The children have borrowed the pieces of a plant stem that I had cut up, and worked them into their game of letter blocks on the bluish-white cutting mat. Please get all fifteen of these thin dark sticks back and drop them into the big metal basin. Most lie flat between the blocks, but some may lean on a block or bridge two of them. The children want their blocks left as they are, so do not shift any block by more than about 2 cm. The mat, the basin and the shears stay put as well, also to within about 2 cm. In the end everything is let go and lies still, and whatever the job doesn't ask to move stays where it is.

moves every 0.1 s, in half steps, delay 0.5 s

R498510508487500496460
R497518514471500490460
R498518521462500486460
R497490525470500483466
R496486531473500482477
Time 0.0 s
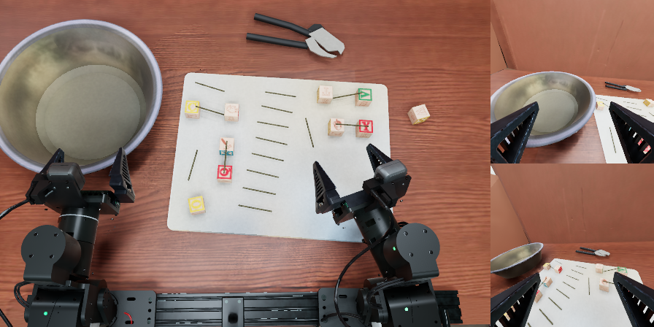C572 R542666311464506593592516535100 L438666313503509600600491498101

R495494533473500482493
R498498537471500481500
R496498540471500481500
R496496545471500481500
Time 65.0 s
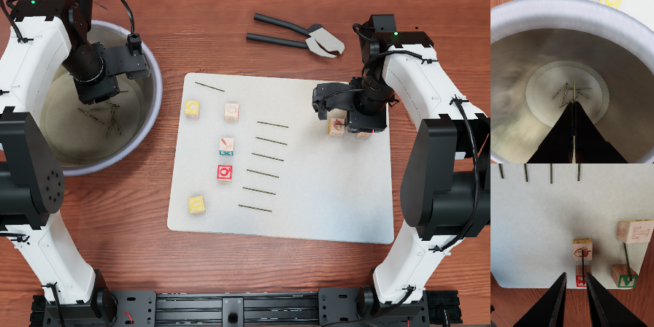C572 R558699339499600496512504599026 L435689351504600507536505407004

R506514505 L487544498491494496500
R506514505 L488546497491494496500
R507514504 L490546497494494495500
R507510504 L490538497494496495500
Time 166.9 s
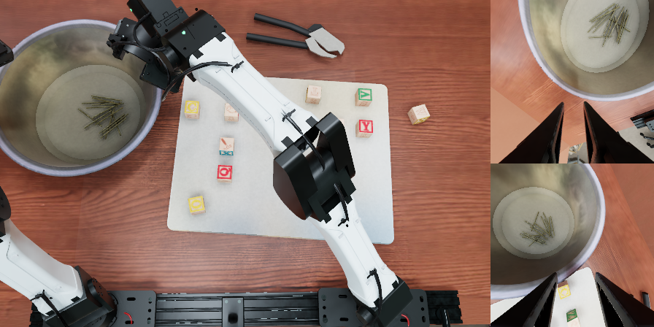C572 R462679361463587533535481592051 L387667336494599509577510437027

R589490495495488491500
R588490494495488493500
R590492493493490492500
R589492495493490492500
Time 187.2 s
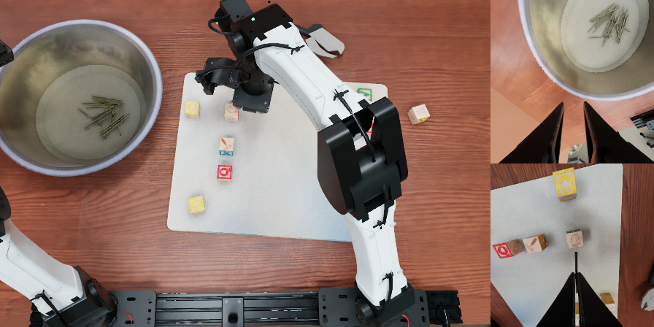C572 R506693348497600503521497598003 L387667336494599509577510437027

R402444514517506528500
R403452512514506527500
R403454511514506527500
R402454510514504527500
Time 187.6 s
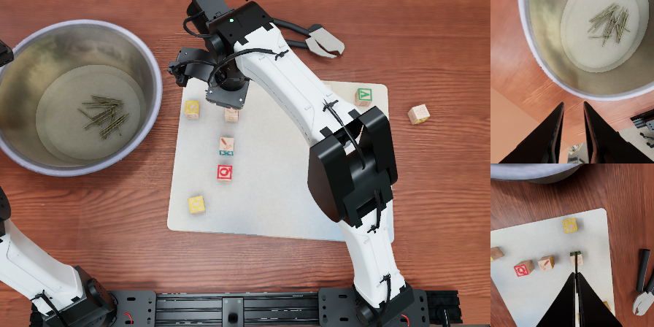C572 R492686349487599511523492597003 L387667336494599509577510437027

R403454508513504529500
R407454508514504527500
R407464508513506529500
R405472507513506529500
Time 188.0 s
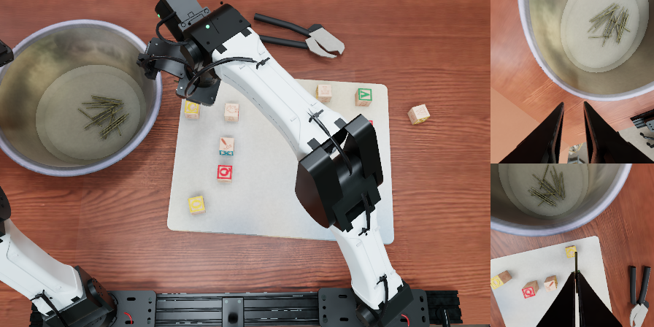C572 R476679350476595521526485595003 L387667336494599509577510437027

R415480505509506527500
R420496508508506524500
R421506510506506523500
R426512510505506522500
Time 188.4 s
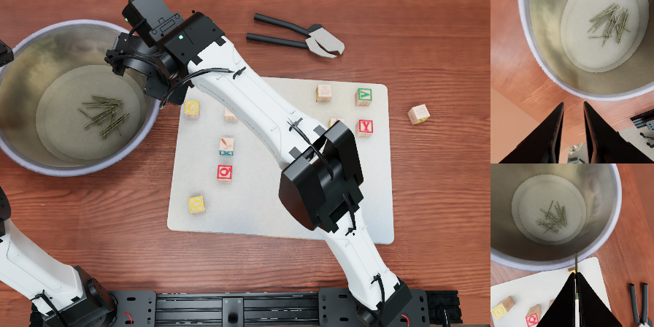C572 R461676351466590528529482594003 L387667336494599509577510437027

R429524509503504521500
R430526510505504522500
R437526511504504520500
R455520505500502513500
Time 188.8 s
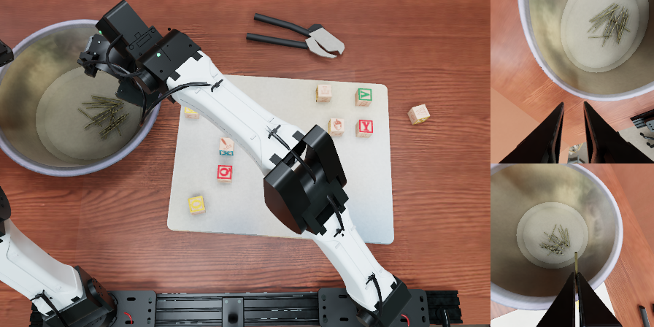C572 R448678352456583534533480592003 L387667336494599509577510437027

R465520503499500511500
R462504508505500513500
R462494508506500514500
R467498504503498513500
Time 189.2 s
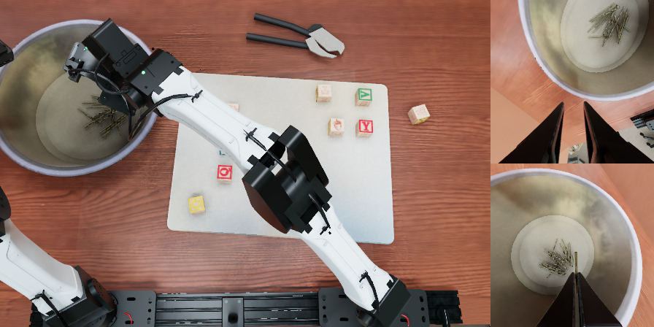C572 R436685354449577537537481591003 L387667336494599509577510437027

R472500502502498510500
R474498503502498510500
R474490503504498511500
R474488503504498511500
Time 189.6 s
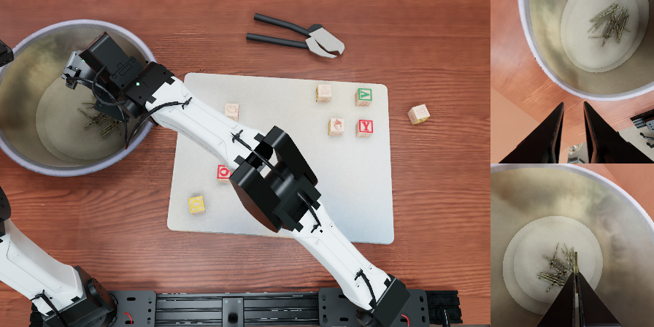C572 R432692354447576537538482591003 L387667336494599509577510437027

R475490501504498511500
R477496502503498508500
R482494500501498507500
R487492500
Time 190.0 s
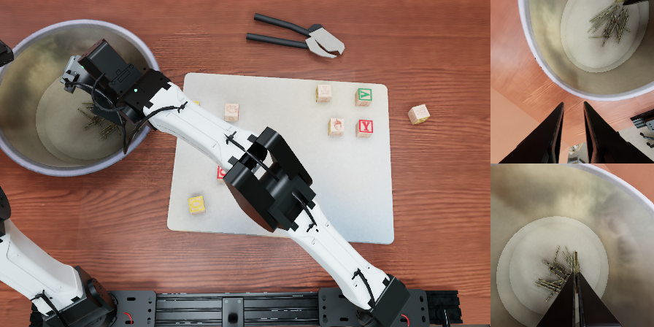C572 R429696354445575538539483591003 L387667336494599509577510437027

R486482502501498507500
R487478503501498507500
R488478501502498505500
R488478501502498505500
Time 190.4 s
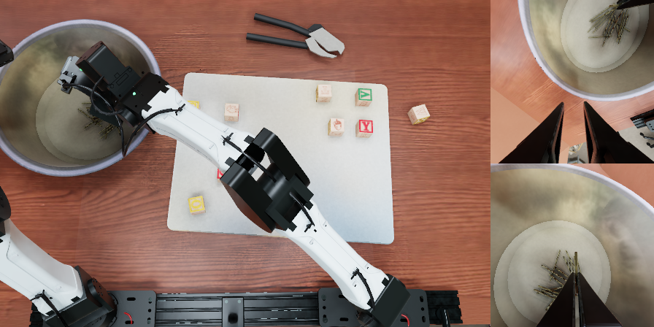C572 R427697354443573539539482590003 L387667336494599509577510437027

R487478503502498505500
R490482502
R494492499
hold
R499504497
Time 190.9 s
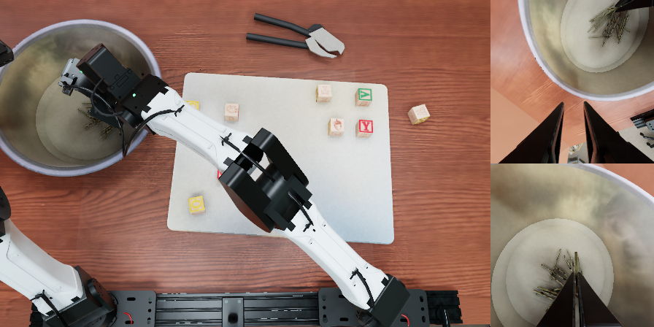C572 R427698354443573538539483590003 L387667336494599509577510437027

hold
hold
hold
hold
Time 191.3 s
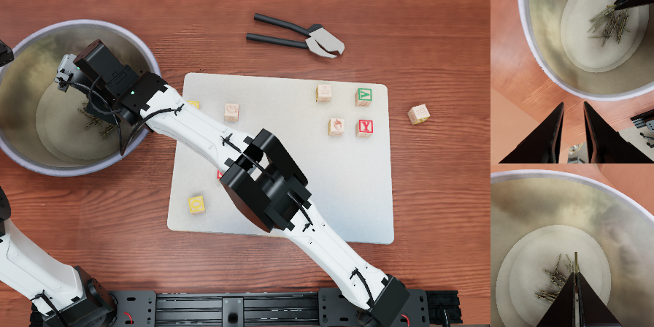C572 R425695355441571539539483591003 L387667336494599509577510437027

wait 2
R495468506505500507523
R488436512510500516523
R498400504513502520513
R512370493514502520500
R541342471513500515500
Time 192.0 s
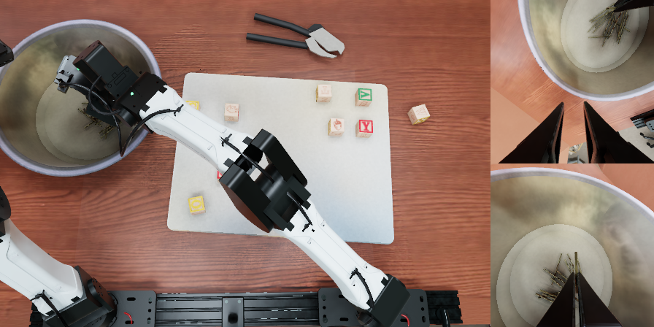C572 R425696354441571538539483591003 L387667336494599509577510437027

R534360476512500512500
R544356470510500512500
R534408476505500507500
R526450484
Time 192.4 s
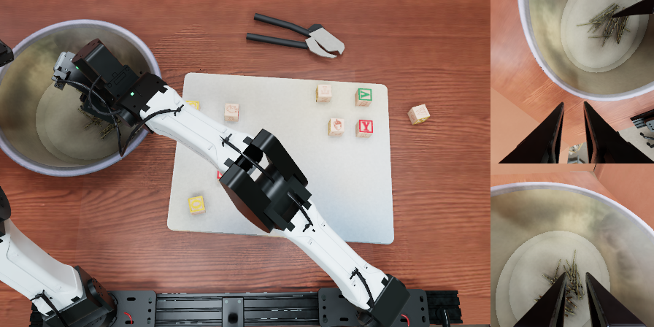C572 R424693356438568540539482590025 L387667336494599509577510437027

R518474491
R517486493
R517482493
R514478494
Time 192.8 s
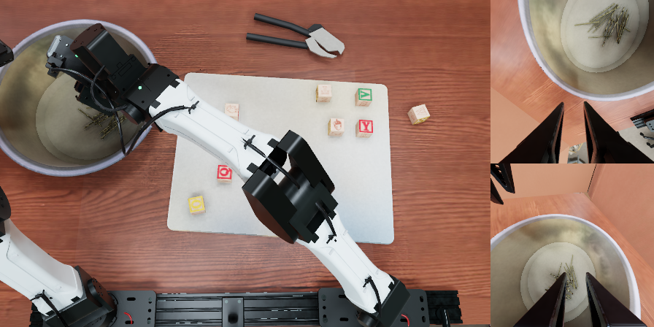C572 R428673352434561544541480589026 L387667336494599509577510437027

R513474497
R509472500
R506480501
R504496502
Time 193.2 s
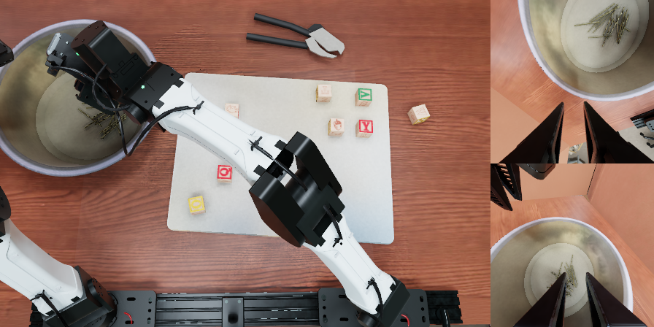C572 R429671351434561544541480589026 L387667336494599509577510437027

R502508501
R502512501
R499506502
R499504502
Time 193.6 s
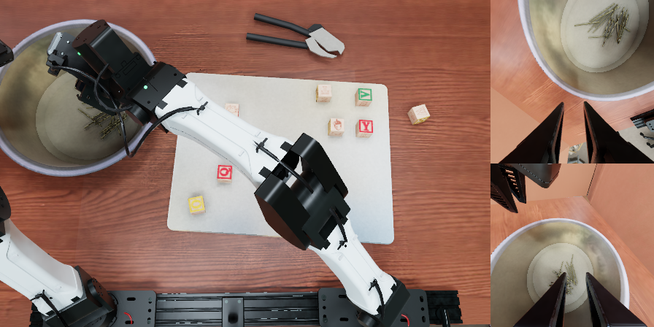C572 R430668350433560544541480589026 L387667336494599509577510437027

hold
hold
hold
hold
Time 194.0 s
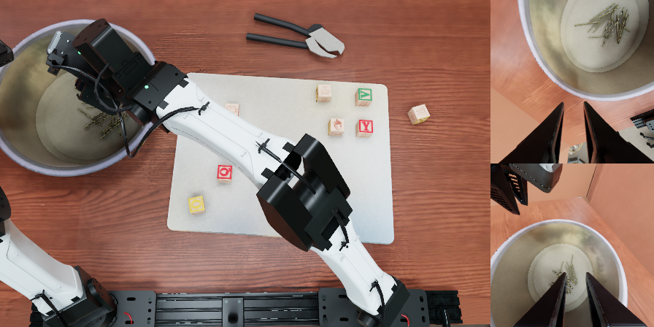C572 R431668350433560544541480589026 L387667336494599509577510437027

hold
hold
hold
hold
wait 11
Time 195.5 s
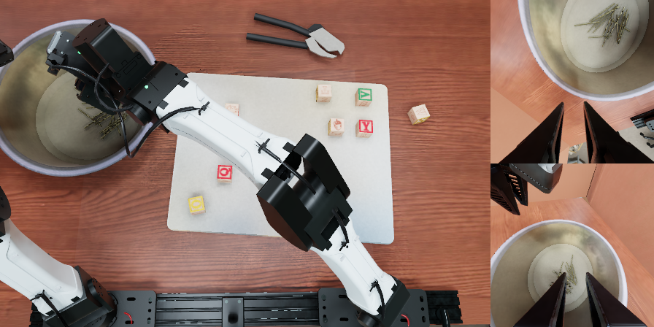C572 R430667350433560544541480589026 L387667336494599509577510437027

done
